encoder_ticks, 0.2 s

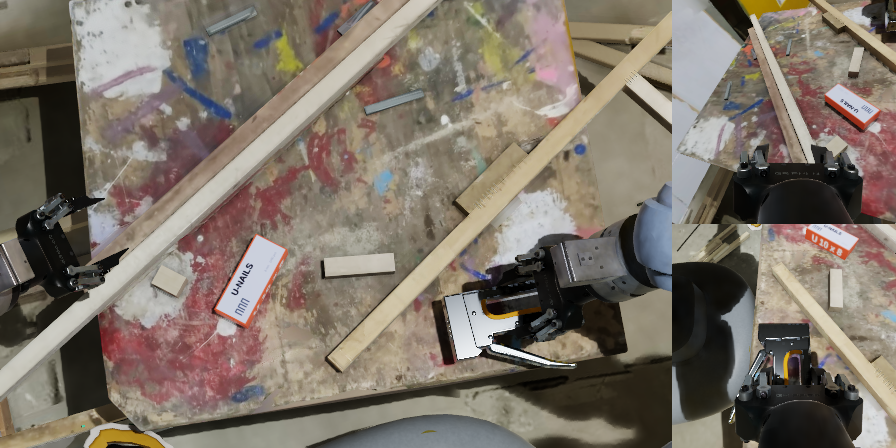R joints -43 1 -29 125 26 -22 -31, 237 -225 45, 8 41 -91, 99 -17 1, 53. L joints 42 -35 -4 -102 -4 16 58, 469 168 106, 30 -59 -75, -95 -11 -30, 60. Camera 115 28 1211, 24 -9 -97, -34 -94 0
1562,2061,1720,3471,2340,1795,1696,53,2528,1651,2008,883,2008,2228,2704,60

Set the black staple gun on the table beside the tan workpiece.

1549,2093,1705,3442,2319,1805,1709,11,2443,1635,2069,913,2058,2194,2795,52
